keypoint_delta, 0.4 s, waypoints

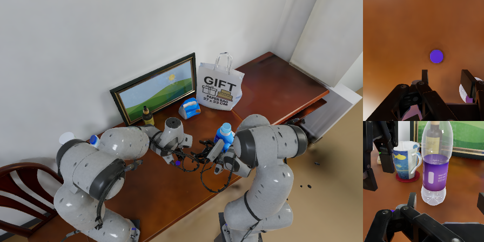R 53 1109 582, -78 27 57, 59 0 81, 89. L -56 1106 525, 0 100 0, -60 0 80, 52. Camera 1222, -2 82 57, 100 3 0

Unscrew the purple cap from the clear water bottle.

done
